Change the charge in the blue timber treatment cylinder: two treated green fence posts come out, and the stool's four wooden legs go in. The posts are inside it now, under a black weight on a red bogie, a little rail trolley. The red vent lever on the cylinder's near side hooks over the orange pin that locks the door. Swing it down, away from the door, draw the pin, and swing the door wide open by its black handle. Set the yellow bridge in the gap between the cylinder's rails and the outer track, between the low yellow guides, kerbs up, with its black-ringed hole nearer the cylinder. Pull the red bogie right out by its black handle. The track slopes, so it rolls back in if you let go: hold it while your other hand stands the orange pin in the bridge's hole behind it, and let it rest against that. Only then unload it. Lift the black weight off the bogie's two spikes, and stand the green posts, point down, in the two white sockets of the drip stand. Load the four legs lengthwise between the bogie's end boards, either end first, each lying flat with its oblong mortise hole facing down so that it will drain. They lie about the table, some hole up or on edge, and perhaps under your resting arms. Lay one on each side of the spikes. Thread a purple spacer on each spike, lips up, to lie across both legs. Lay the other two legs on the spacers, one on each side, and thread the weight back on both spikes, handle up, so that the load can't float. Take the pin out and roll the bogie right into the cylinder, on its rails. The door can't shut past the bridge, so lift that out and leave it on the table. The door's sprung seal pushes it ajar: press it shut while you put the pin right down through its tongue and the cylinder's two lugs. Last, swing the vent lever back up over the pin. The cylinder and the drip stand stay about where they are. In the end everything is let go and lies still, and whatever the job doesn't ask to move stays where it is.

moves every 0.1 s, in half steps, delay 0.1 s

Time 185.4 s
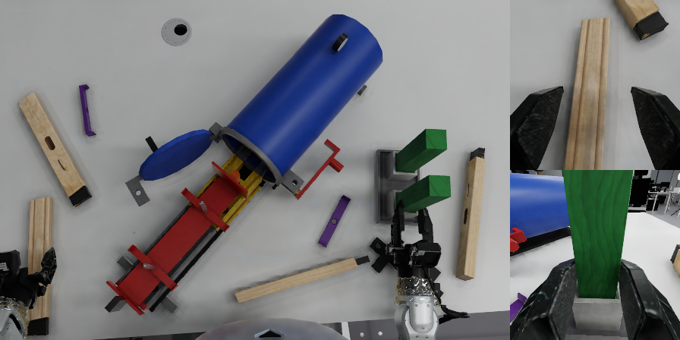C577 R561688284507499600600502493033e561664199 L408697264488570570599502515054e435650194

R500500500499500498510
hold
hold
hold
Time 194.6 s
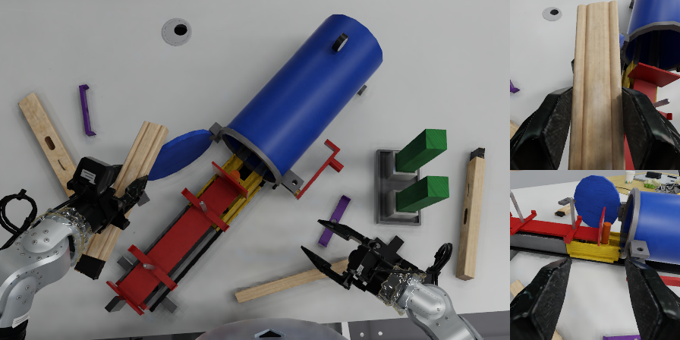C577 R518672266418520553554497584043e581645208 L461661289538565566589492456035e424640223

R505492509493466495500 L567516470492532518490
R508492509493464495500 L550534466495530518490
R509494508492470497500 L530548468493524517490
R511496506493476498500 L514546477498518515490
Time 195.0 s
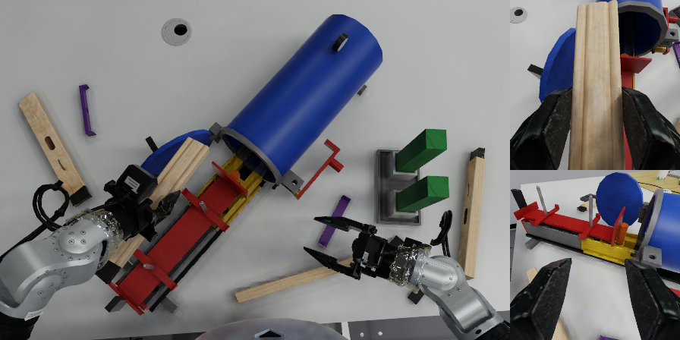C577 R519671266409524533534499594043e583644215 L471665283543571556581498441035e424637227

R508496506496486498500 L506528489501512513490
R507496508 L500524497501504507490
R505494509 L497524500
R506492510 L498524501
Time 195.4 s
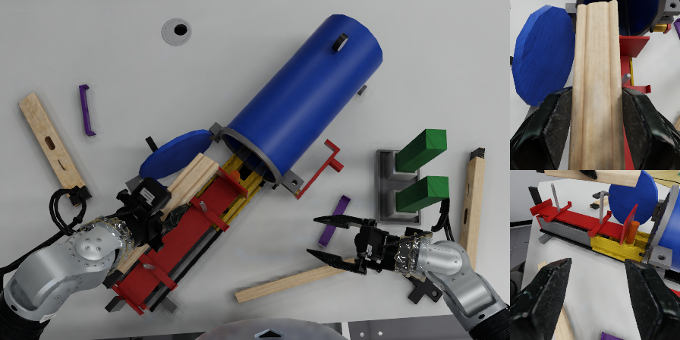C577 R519672265407525526528502596043e583644218 L472670281542573553578501437035e424640227

R505492512 L498520504
R506492513 L500518506
R505492512 L500516506
R505492512 L501516504
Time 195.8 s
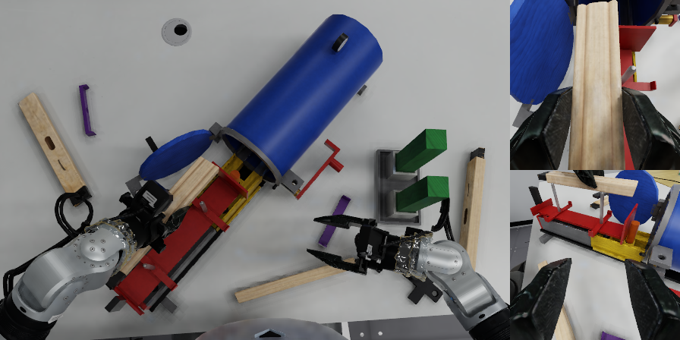C577 R519672265407525526527502596043e583644218 L472674281542574553578501437035e425643226

R505492512 L500516503
R505492512 L500510503
R505492512 L501504504
R505492512 L501500504
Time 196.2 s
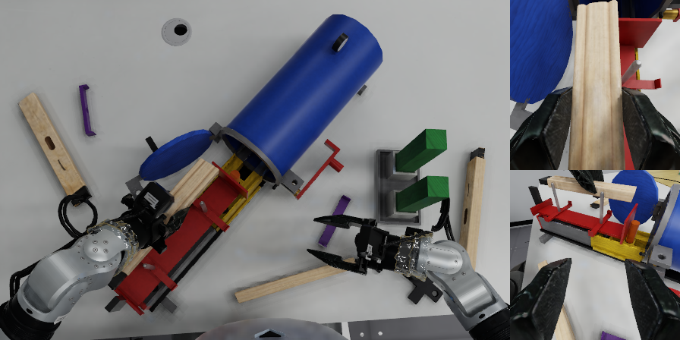C577 R519672265407525526528502596043e583644218 L472676281542574553578502437035e425644225

R505492512
R505494509 L501498504
R502496506 L501498504
R501496504
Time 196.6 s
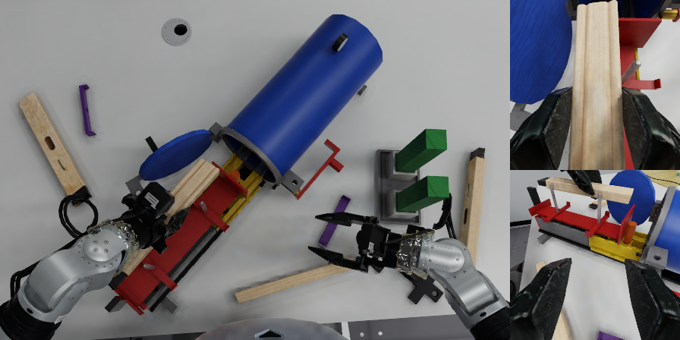C577 R520671266407525527528501596043e583644218 L472676281542574553578502437035e425644225

R501496504
R501496502
R501498502
hold
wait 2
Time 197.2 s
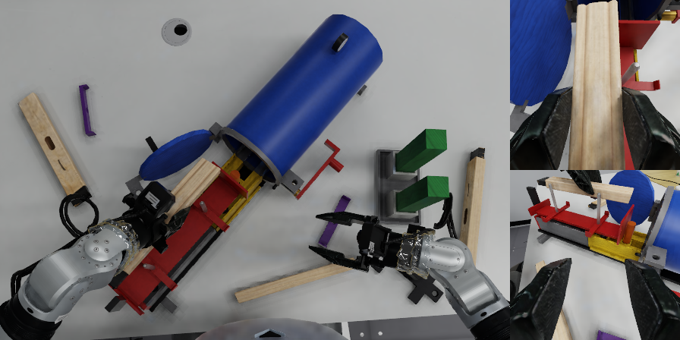C577 R520671266407525527528501596043e583644218 L472676282542573554578502437035e426644226

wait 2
L503504497500502503490
L508506493
L511508491
L509512492
L506516492
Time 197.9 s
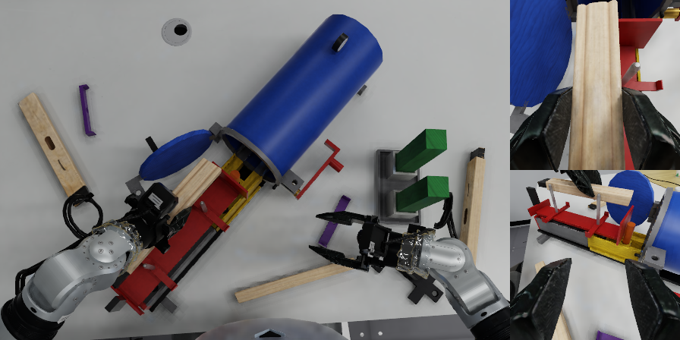C577 R520671266407525527528501596043e583644218 L473677281541574554577504437035e426645226

L503518495
L503516497
L503516497
L503512497
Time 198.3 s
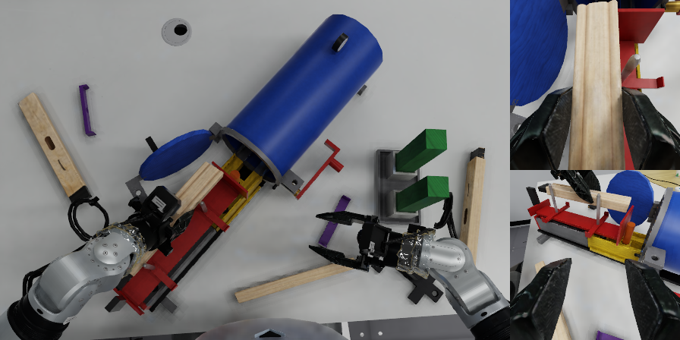C577 R520671266407525527528501596043e583644218 L473680281541574554577503437035e426647225

L502512499
L503514497
L503518497
L502514499
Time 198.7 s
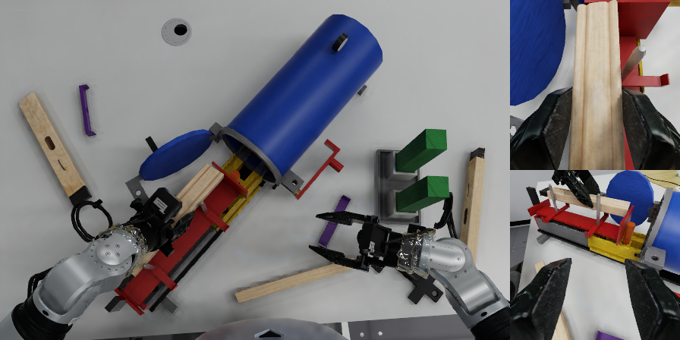C577 R520671266407525527528501596043e583644218 L473682281541574554577504437035e427648224

L500514497
L500514497
L502516499
L502512499
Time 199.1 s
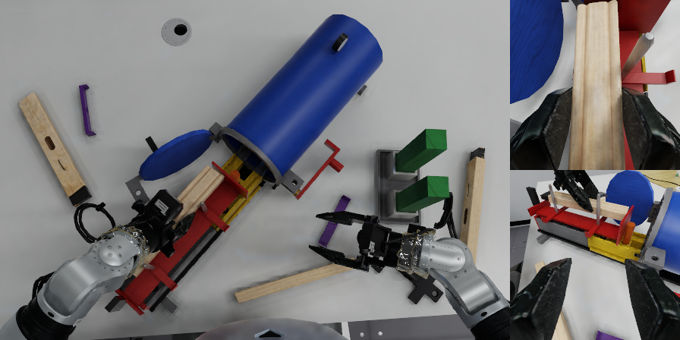C577 R520671266407525527528501596043e583644218 L473684281541574554577504437035e427649223

L502514499
L500514497
L502516496
L500514497
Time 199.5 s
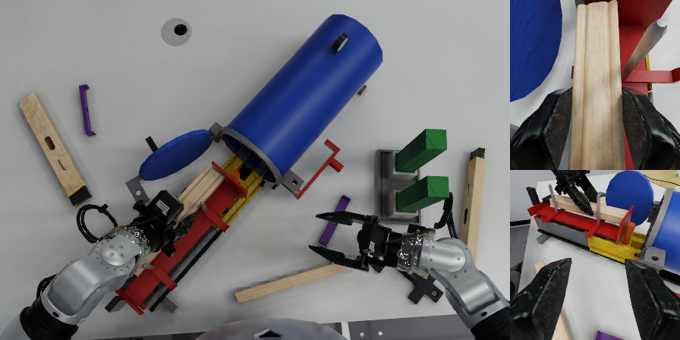C577 R520671266407525527528501596043e583644218 L473687280541574554577504437035e427650222

L500514500
L500510500
L502506499
L502502496
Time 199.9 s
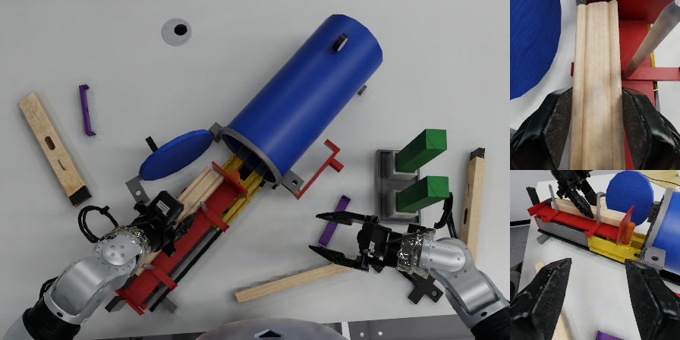C577 R520671266407525527528501596043e583644218 L473688281541574554577504437035e427650222

L502502496
L502502496
L502502496
L502502496
L502502496
L502502496
L502502496
L502502496
L502502496
L502502496
L502502496
L502502496
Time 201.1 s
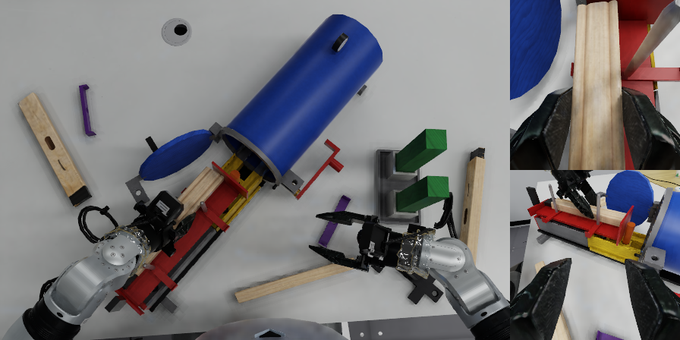C577 R520671266407525527528501596043e583644218 L473688281541573554577504437035e427650222

L502502496
hold
Le497492505
Le497492505
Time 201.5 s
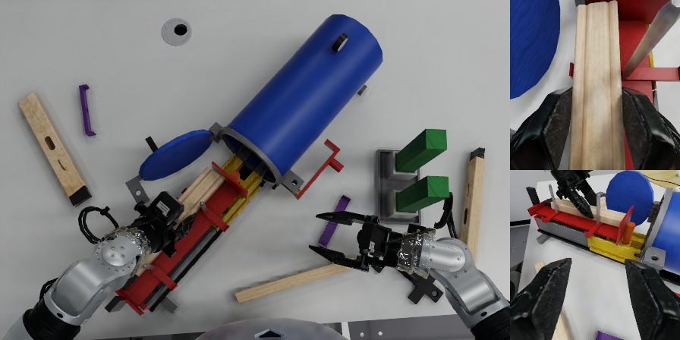C577 R520671266407525527528501596043e583644218 L473688281541573554577504436035e427650222

hold
hold
hold
hold
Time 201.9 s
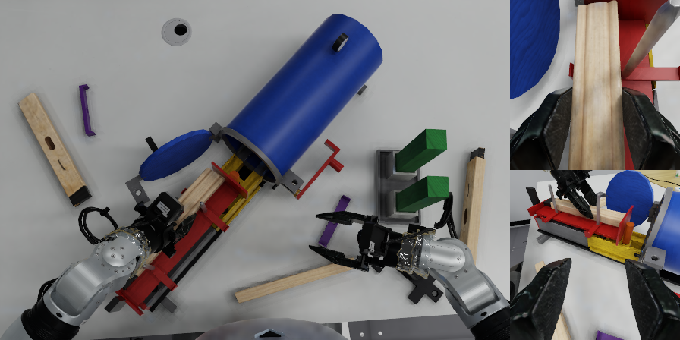C577 R520671266407525527528501596043e583644218 L473688281541573554577504436035e427649222

hold
hold
hold
hold
L500500500498500501514
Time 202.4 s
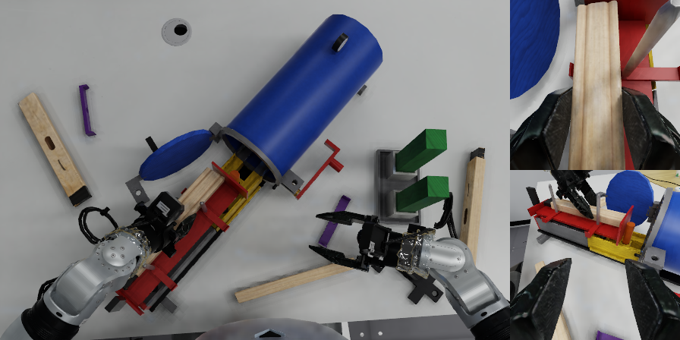C577 R520671266407525527528501596043e583644218 L473688281541573554577504436035e427649222

L500500500498498501507
hold
L500494506
L499492508
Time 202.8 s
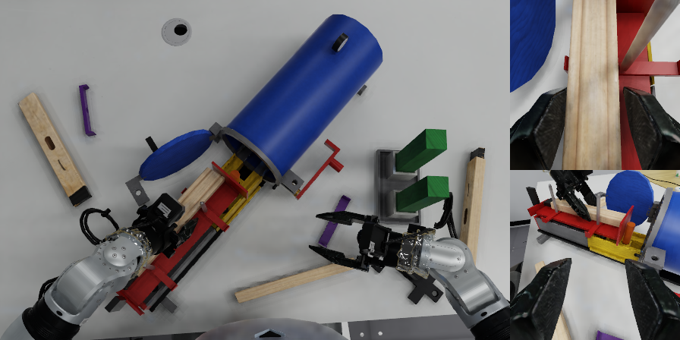C577 R520671266407525527528501596043e583644218 L473689279540575552577502437042e427648222

L499492508
L501492507
L492456497
L482418486
L463418488514504504500
L448436495524506506500
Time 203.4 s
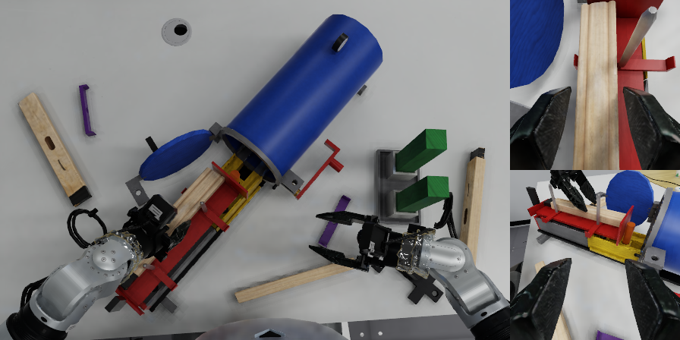C577 R520671266407525527528501596043e583644218 L469682276540576551577502437042e425644218

L431462515537510512500
L421472535548514519500
L434480537541514520500
L430488532538516525505
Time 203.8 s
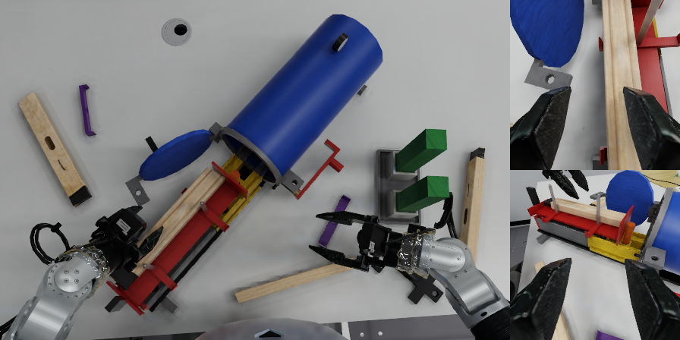C577 R520671266407525527528501596043e583644218 L457680276539569561574517434042e426640206

L426496525538518528505
L419502520539522532500
L425502521537526536500
L434506516530528537500
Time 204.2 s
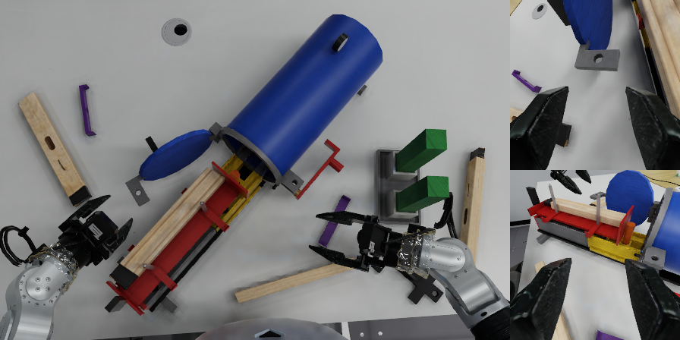C577 R520671266407525527528501596043e583644218 L445681280536562570562541433046e427642203

L438510512526526538500
L445510511523526538505
L451512508520528538505
L456512507516528539500
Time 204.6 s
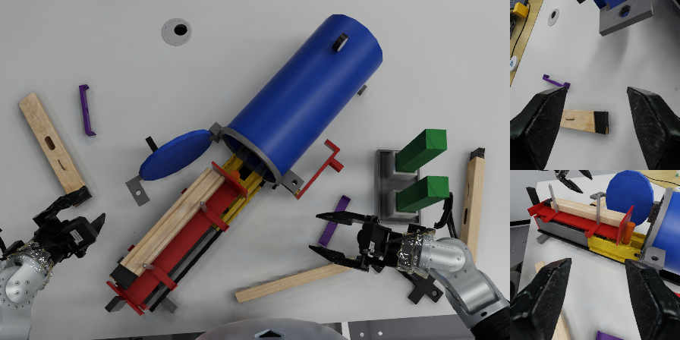C577 R520671266407525527528501596043e583644218 L435683282533559574540562432050e427644204

L457512506514528541500
L460512506510526542500
L464510508510526542500
L468512507506526543500
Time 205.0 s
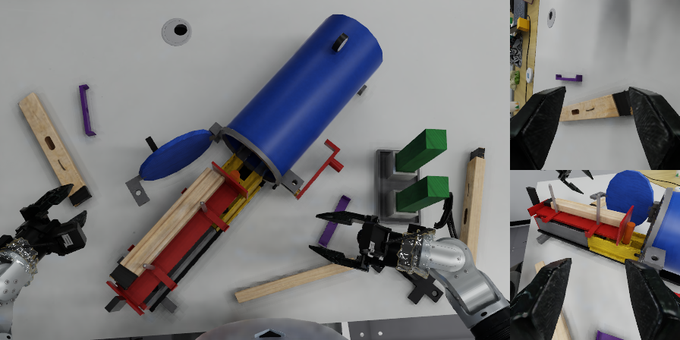C577 R520671266407525527528501596043e583644218 L428686284530562573514573433050e426644209

L471512507506526543500
L474512507501526544505
L476512506500526543505
L478510506499524544500
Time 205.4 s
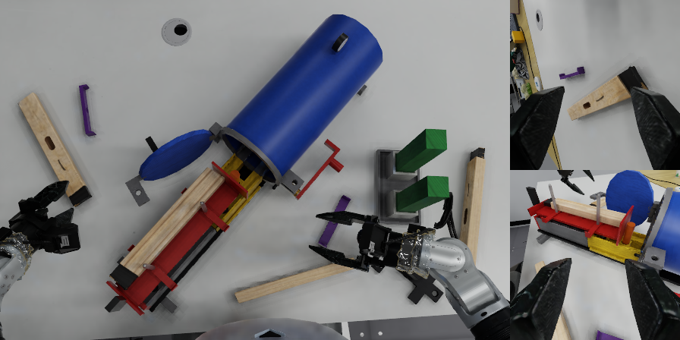C577 R520671266407525527528501596043e583644218 L423688285525567569485574434055e425644213

L480510507496522544500
L482508510496522544500
L488508513496524544500
L488508511493522543500
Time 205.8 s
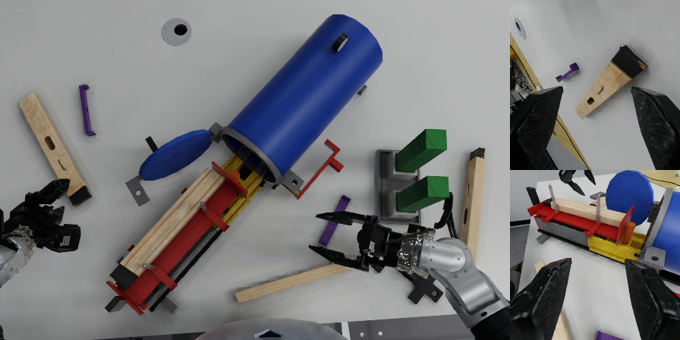C577 R520671266407525527528501596043e583644218 L420691286517575564459564435055e425642216

L489508512492522545500
L489506512489520545500
L489508512487518546500
L491506511486518544500
